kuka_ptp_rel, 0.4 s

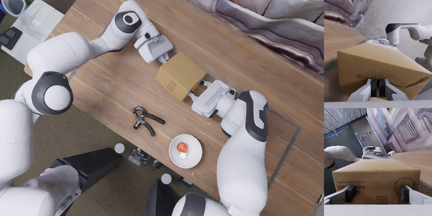R joints 7 48 -3 -98 93 104 -70, 642 -28 118, 10 97 -21, 85 -19 -49, 77. L joints 29 79 -42 -57 -24 90 121, 675 140 104, -34 -91 -25, -72 8 69, 4. Camera 395 -4 961, 12 6 -99, 53 -85 1

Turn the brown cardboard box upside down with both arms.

R: PTP_REL {A1 4.62, A2 -1.24, A3 -1.84, A4 -1.92, A5 -1.23, A6 10.93, A7 -12.19}
R: GRIP(78.0)
L: PTP_REL {A1 0.51, A2 -5.12, A3 1.12, A4 -8.63, A5 6.95, A6 10.69, A7 13.13}
L: GRIP(6.1)
